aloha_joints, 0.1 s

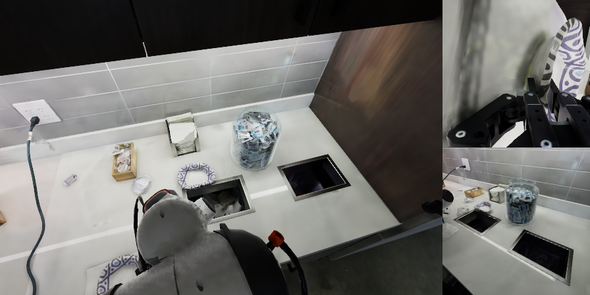R joints 15 11 -3 -149 69 116 -70, 294 251 22, -34 78 -53, -19 49 85, 16. Camera 143 -2 855, 60 -13 -79, -20 -98 0
[0.257, 0.198, -0.060, -2.608, 1.200, 2.028, -1.217, 0.18]

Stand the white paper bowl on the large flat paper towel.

[0.266, 0.166, -0.055, -2.628, 1.222, 2.056, -1.214, 0.19]
